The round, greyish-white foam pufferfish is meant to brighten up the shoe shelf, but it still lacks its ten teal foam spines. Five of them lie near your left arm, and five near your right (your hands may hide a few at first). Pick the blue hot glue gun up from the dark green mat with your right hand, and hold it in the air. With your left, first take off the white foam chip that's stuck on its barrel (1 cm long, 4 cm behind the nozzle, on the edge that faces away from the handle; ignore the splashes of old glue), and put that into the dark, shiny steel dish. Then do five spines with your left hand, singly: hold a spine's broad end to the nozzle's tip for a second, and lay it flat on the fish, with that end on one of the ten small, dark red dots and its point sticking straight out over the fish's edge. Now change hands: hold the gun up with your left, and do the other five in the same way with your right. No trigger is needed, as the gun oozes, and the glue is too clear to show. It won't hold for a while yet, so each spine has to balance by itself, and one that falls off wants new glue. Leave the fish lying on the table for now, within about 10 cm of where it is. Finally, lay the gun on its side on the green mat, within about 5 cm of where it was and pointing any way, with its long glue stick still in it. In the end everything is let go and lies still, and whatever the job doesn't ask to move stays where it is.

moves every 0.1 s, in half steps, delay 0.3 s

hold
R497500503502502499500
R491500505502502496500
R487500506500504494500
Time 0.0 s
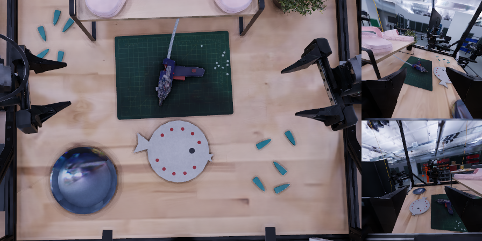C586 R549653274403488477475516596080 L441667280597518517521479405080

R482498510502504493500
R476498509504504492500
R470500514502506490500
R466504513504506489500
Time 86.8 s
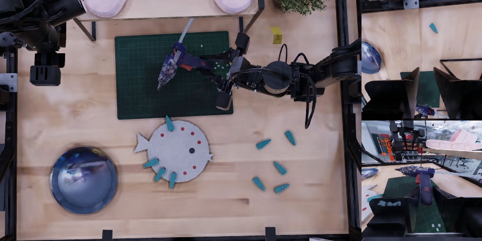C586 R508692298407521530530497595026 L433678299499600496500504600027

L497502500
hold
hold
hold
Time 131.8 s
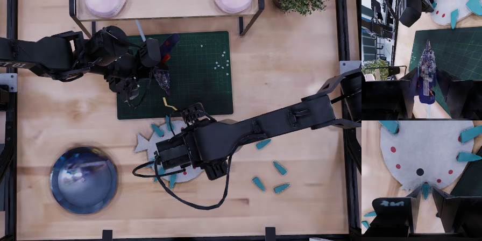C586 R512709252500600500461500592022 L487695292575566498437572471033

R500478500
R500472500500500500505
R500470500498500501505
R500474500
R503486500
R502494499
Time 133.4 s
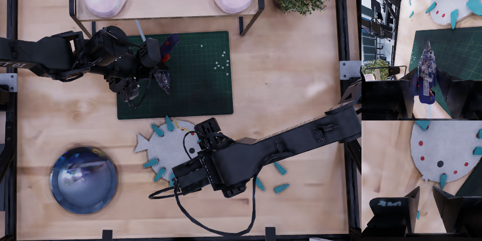C586 R523703240500600500459500591025 L487695292575566498437572471033

R627518459
R580510480499498498500
R535506494
R507500499
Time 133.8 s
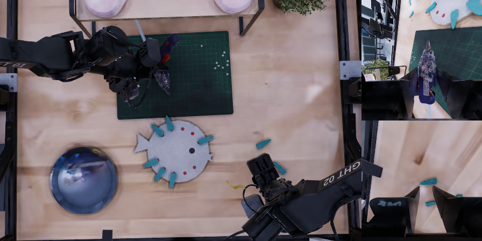C586 R554707222500600500456500590025 L487695292575566498437572471033

hold
hold
hold
R500508500
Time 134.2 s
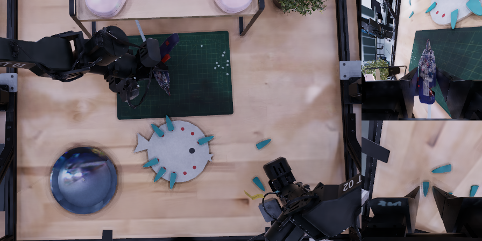C586 R561708221500600499456501590025 L487695292575566498437572471033

R500516503500502500500
R496516501500504500500
R498516501
R500510500
R501504502500502500484
R500500500500502500484
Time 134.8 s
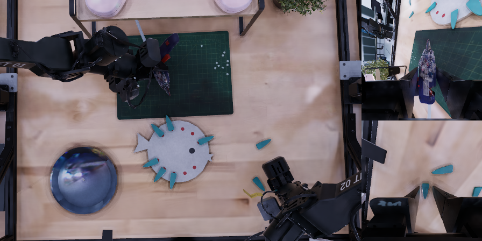C586 R560710221500600499457501590025 L487695292575566498437572471033

R500502500501500502489
R500502500501500502495
R500500500500500500495
R498500501500500500495
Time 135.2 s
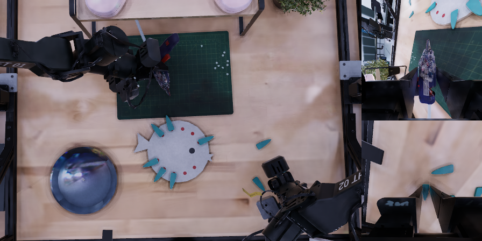C586 R560711221500600499458501591014 L487695292575566498437572471033

R498488501500500500505
R501478502
R500470500
R500468500
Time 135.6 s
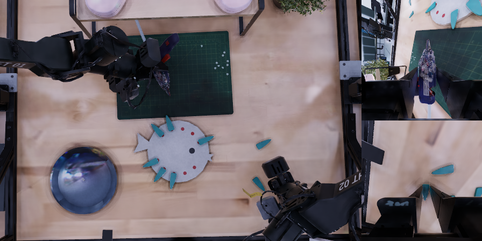C586 R560711221500600499458500591014 L487695292575566498437572471033

R500476500
R499488498
hold
hold
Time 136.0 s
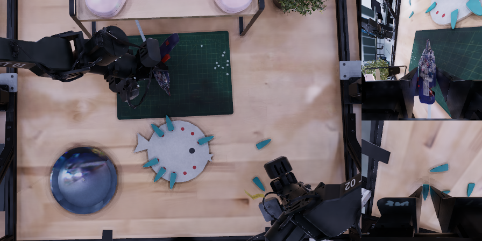C586 R560706221500600500458500591014 L487695292575566498437572471033

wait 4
R481498505501508504500
R432496518503532513500
R367488544505562525500
R316482579507588536500
R292476620509604542500
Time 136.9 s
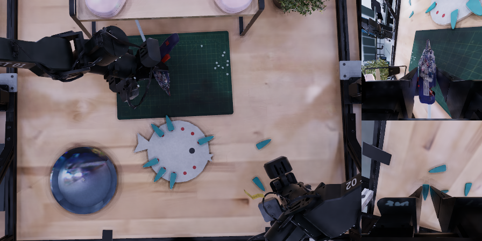C586 R558704222498600500461499592014 L487695292575566498437572471033

R292470656510612546500
R315466681510610546500
R355468685510598543500
R399472660510576536500
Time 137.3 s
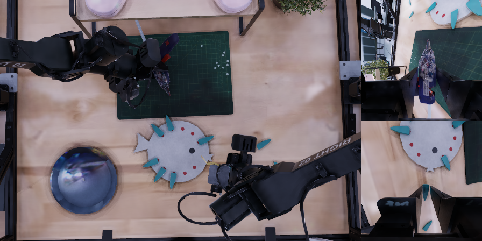C586 R527702236479597511513492599014 L487695292575566498437572471033

R444482604506546523500
R478492542502518509500
R497500505
hold
